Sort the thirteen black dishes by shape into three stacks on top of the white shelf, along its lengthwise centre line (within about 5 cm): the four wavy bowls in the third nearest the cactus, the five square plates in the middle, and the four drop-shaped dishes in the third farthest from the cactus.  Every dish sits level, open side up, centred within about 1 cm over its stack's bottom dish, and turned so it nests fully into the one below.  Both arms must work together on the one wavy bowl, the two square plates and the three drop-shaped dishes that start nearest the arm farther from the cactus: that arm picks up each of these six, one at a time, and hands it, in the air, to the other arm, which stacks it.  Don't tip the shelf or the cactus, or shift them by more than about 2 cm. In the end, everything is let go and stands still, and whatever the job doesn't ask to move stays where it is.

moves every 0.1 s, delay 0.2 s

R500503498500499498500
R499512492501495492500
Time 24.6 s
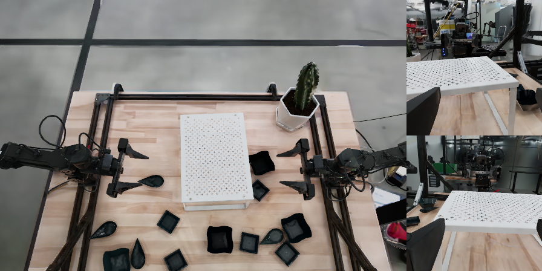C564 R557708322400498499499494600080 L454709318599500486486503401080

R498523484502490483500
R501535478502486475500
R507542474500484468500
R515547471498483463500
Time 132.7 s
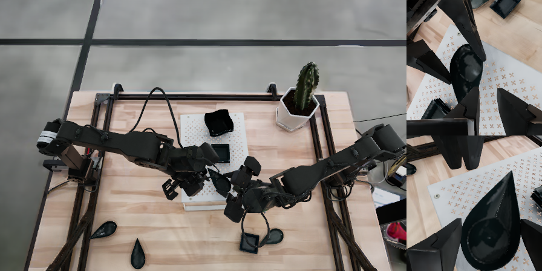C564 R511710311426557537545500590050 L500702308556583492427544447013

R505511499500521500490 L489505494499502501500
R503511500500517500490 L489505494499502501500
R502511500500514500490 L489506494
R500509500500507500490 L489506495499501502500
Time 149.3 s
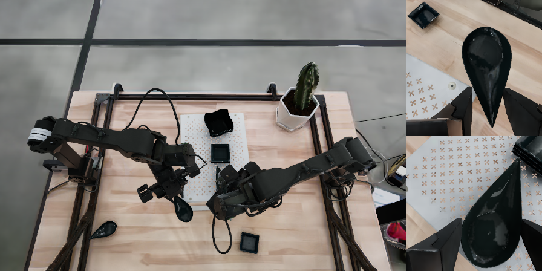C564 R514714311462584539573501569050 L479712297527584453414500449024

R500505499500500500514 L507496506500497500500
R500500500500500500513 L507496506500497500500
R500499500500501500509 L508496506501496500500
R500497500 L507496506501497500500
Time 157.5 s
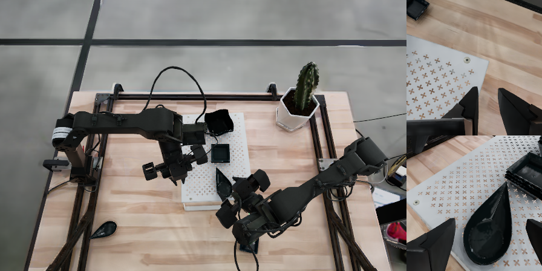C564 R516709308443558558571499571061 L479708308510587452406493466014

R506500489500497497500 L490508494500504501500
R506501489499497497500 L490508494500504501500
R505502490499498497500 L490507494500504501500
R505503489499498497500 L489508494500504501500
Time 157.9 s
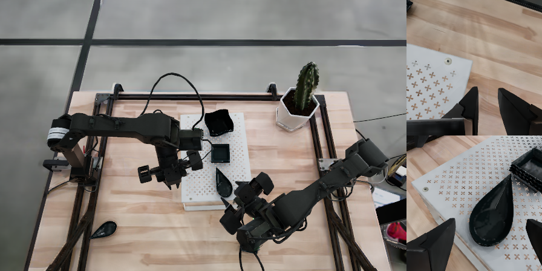C564 R518708304443561556567496574061 L474711305506587452405491471014

R505503489500498498513 L489508494500504501500
R505504489499497498513 L489508494501504501500
R505505490499497497508 L490507494501504501500
R505505490499498497500 L490508494500504501500
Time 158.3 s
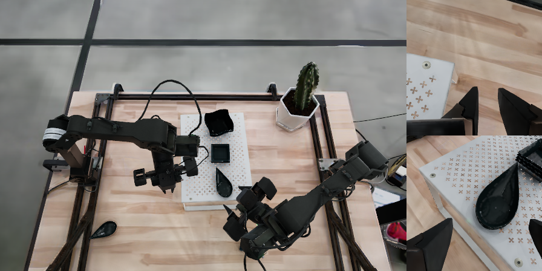C564 R520709300444563553565494576070 L470714303502587452403490477014

R504505490499498498500 L489508494500504501500
R504505490499498498500 L489508494500505501500
R505506491499498497500 L489508494500505501500
R505507490499498498500 L490508494500504501500
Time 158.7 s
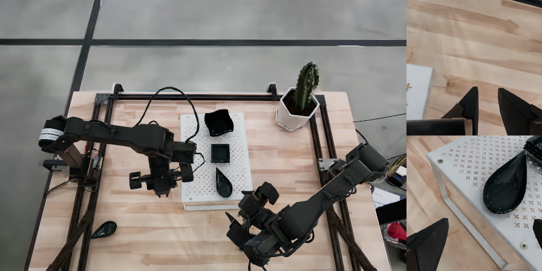C564 R522711296444566550562493578074 L465717301498588452402488482014

R504507490499497498500 L490508494500504501500
R504508491499497497500 L490507494500504501500
R504508491499497497500 L489507494500504501500
R504508491499497497500 L490508494500504501500
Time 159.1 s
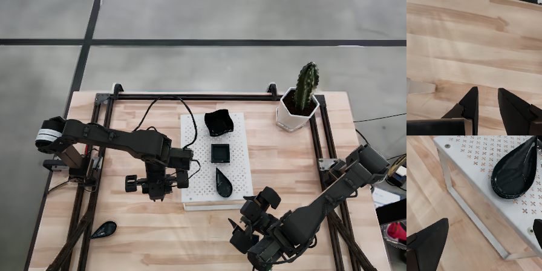C564 R524714292445568547560493580074 L461720298494588452402487488014

R505509491499497497500 L490508494500504501500
R504509492498497498500 L490508494500504501500
R504509492498497498500 L490507494500504501500
R504509492498497497500 L489508494500505501500
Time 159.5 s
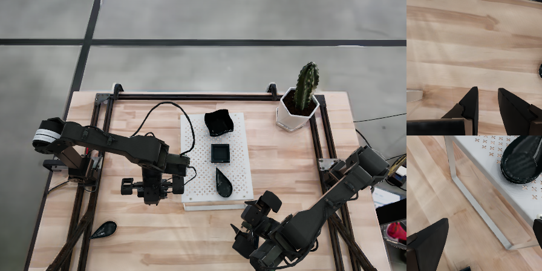C564 R525717289446571544556492582074 L457723296490587452401485494014

R504509493499497497500 L489508494501505501500
R504509493499496497500 L490508494500505501500
R504510494498496497500 L490508494500504501500
R504510493498496497500 L490508494500504501500
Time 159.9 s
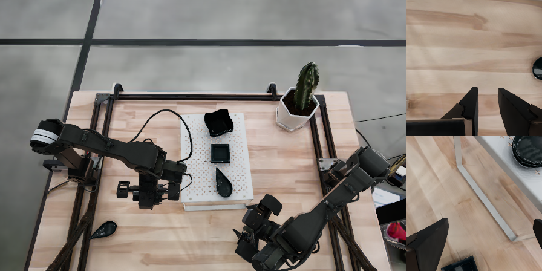C564 R527720286446574540552492585074 L453726294486587453401484500014

R504511493498496497500 L489508493500505501500
R504511494498496497500 L489508494500505501500
R504510494498496497500 L490508494500505502500
R504510494498497498500 L490508494501505502500
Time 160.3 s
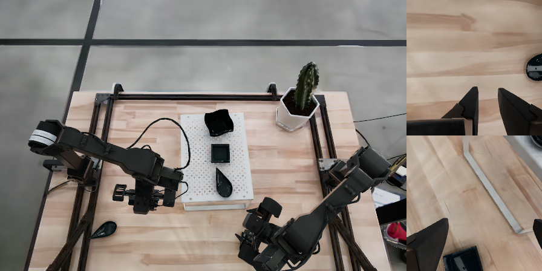C564 R528725283448578535547492588074 L448729291481587454402482507014

R504511494498497498500 L489508494501505501500
R504510494498496497500 L489508494500505501500
R503509494498496497500 L490508494500506502500
R504510495498496497500 L490508494500507502500
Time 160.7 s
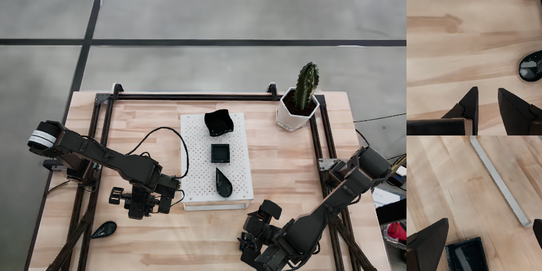C564 R530729281449580530543494590074 L444732289476587456403480513014

R504510494498496497500 L489509494500508502500
R504510494498496497500 L489509494500508503500
R503508495499497498500 L492506496500506502500
R503508496499497498500 L492506496500507502500
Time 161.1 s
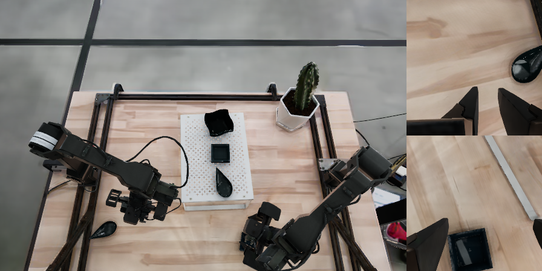C564 R531733278451583525538495592074 L440735286470586459405478523014

R503508496499497498500 L491508495500510503500
R503509495498496498500 L489509494500512504500
R503507496498497498500 L492506495500509503500
R503507497499498498500 L492506496501512503500
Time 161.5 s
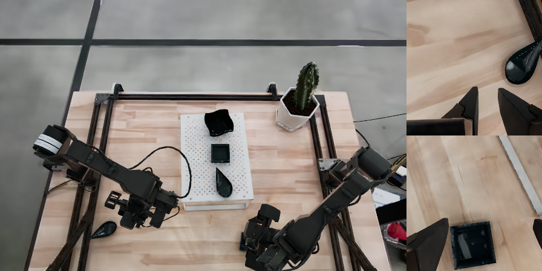C564 R533736277452585521534495594074 L436738285462585463410475534014

R503506497499498498500 L492507496500516505500
R503507497499497498500 L491508496500517505500
R503508496499497498500 L491507496500515505500
R502506497 L493506497500511504500
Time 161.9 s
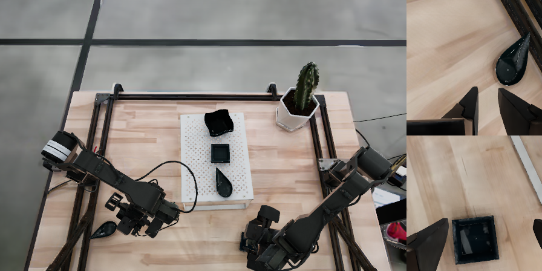C564 R534739275454587518531497595074 L433741283451582471419470551014

R502505497499498499500 L494505497500509503500
R502505498 L495505497500508502500
R502505498499498498500 L495504497500506502500
R502504498 L495504497500505502500
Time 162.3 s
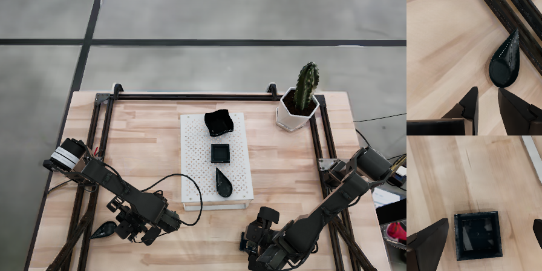C564 R535741274455588515528497596074 L430743282443579479430466562014

R502505497499498499500 L496504497500505501500
R501504498 L496503498500504501500
R501503498499499499500 L497503499500504501500
R502504499499499499500 L497503498500504501500
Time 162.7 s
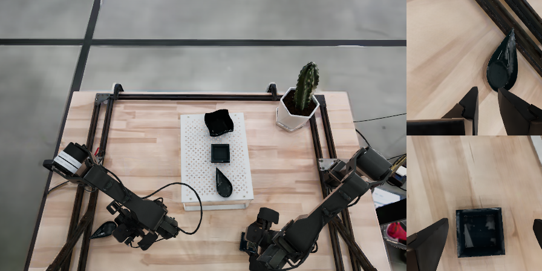C564 R535742273456589513526498597074 L428745280440578483435464567014

R502504498499498499500 L497503498500503501500
R502504498 L497503498500503501500
R501503498500499499500 L497503498500503501500
R501504499500499498500 L497503498500503501500
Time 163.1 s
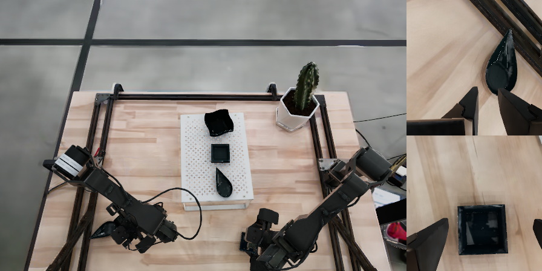C564 R536744273457589511524499597074 L426746280438577486439463570014

R501503498 L497503498500503501500
R502503498499498499500 L498502499
R501503499 L498502499500502501500
R501503498 L497502499500503501500
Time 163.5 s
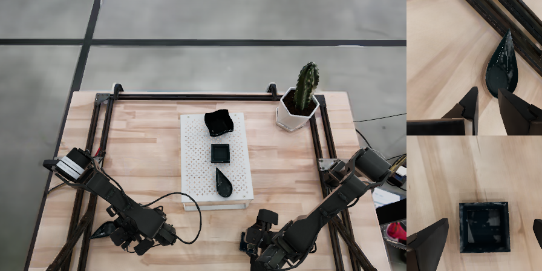C564 R536745272458590510523500597074 L425747279436576488442463573014

R502503498499499499500 L497503498500503501500
R502503499 L497502498
R501502499
hold
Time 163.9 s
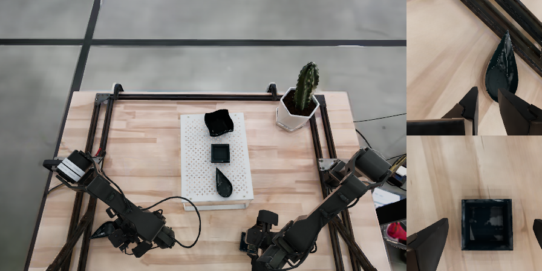C564 R537746271459591508521500598074 L424748278435575490445462575014

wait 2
R498505501 L497504500
R496510501 L493507500
R494512501501499500500 L492509499
R494511501 L492509499500501500500
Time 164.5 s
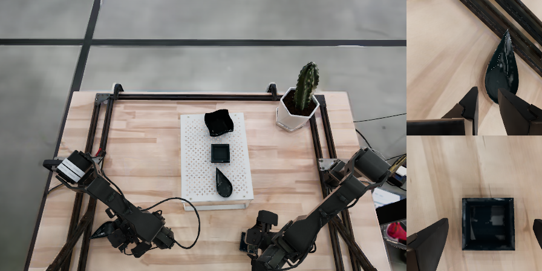C564 R537748271459591508521501598074 L423749279435575491446462575014

R495511501 L491509499
R495511501 L491509499
R495511501 L492510499
R496511501 L493509498
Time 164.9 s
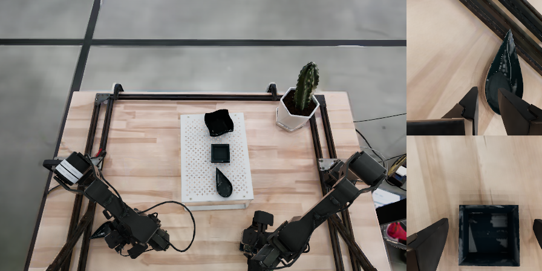C564 R534752271459591508520500598074 L419753278435575491447462576014

R496509501 L493508499
R496507501 L494506499
R498504500500500500477 L497503500500500500486
R500501500500500500477 L499502500500500500486
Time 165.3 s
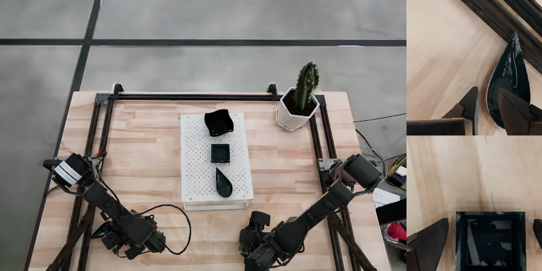C564 R533756272459591508520500598074 L417756278435575491446462576014

R500500500500500500487 L500500500500500500495
R500501500500500500492
R500500500500500500492
R500500500500500500492
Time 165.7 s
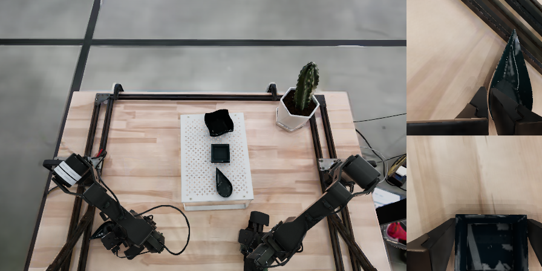C564 R532757272459591508520500598060 L416756278435575491446462575001

R501494499 L501496500
R502489500 L502492501
R502486500 L503489500
R502486500 L503489500
R502486500 L504490501501497497500
R502486500 L505490501501493494500
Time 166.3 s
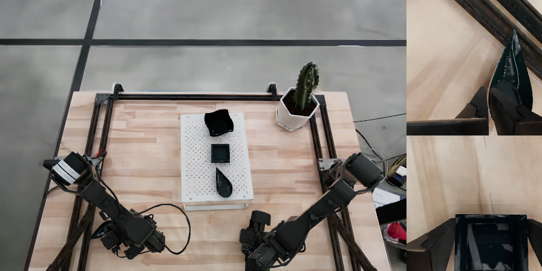C564 R533753272459591508519500598060 L417753278435575491446462575001

R501486501501499500490 L506490502503491493500
R501486501 L507491502504490493500
R501486501 L507492502504490494500
R501486501 L508493503504489494500
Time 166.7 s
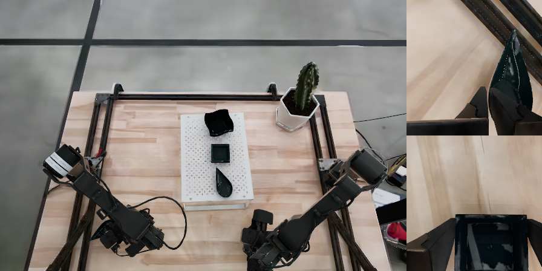C564 R534748272459591509519499598060 L419749278442580487437465569001

R500486503 L508493504505489495500
R500485502 L508493504505489495500
R499486503501499500490 L508493503505489495500
R500486503 L509493503504490495500
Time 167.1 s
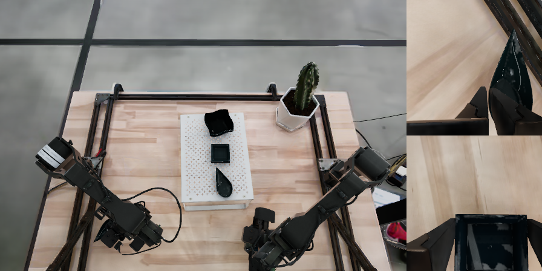C564 R534742273459591509519499598060 L422746279450585485425466557001

R500492502 L505496502503494497500
R500497501 L502499500
hold
hold
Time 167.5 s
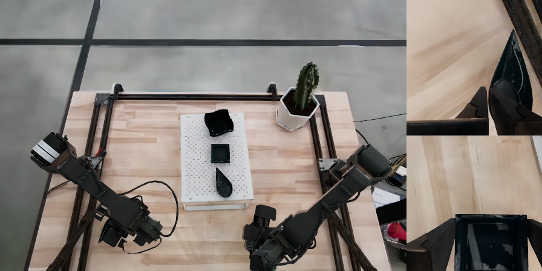C564 R534738274459591509518498598060 L425745280457589484417468546001

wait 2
R498495503 L503498501501496499500
R496490506 L506496503502493497500
R495487507 L507495503503491496500
R496487507 L507495503503491496500
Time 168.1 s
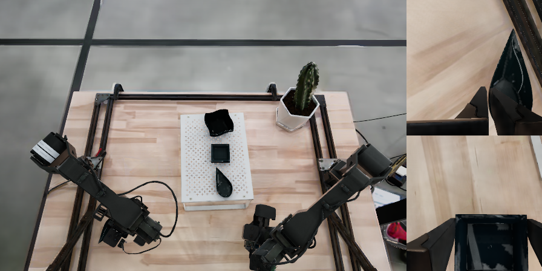C564 R534737274459591509518498598060 L425744280458589484416468543001

R497487506 L507495503502490497500
R497488506501500501490 L507495503502491497500
R496488507 L507495503502491497500
R496488508 L507495503502490496500
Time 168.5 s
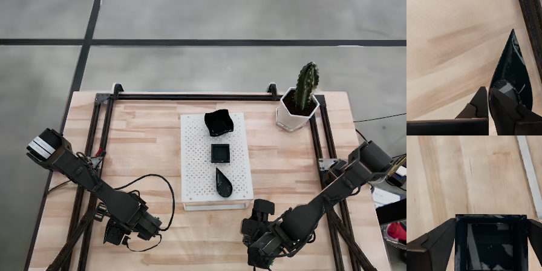C564 R532732277459591509518498598060 L428742281464592482409471531001

R496488507 L507495502502490497500
R496488507 L507495503502490497500
R496488508 L508495503502490497500
R496489508 L507495503502491497500
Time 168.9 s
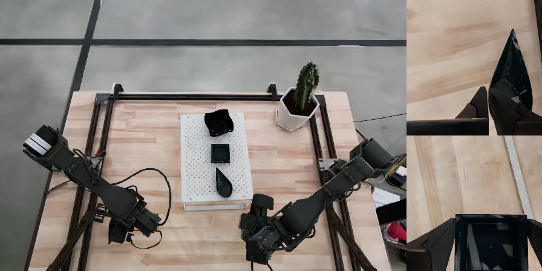C564 R530727280458590510518497598060 L431740282471594481405474517001

R496489508500499500490 L507495503502491497500
R496488508 L508495503501490497500
R496488508 L508494502501490497500
R496489508 L507494502501490498500
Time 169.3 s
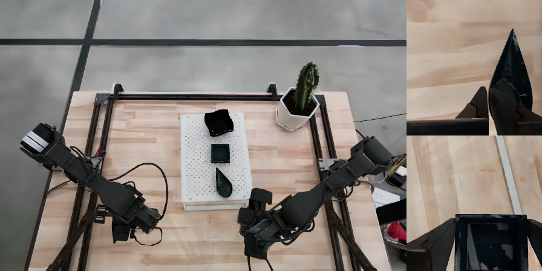C564 R529723283458590510518497598060 L434739283478595480403478505001

R496489508 L507495502501491498500
R496490508501499500490 L507495503501491498500
R496490509 L507495503501490497500
R496490510 L507494503501490497500
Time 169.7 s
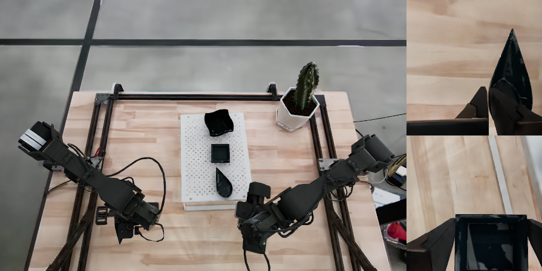C564 R527719287458590510517497598060 L437737284483596479402481491001

R496490510 L507495503501490498500
R496490510 L507495503500490498500
R496491510 L507495503500490498500
R495492511500499500490 L507495503501490498500
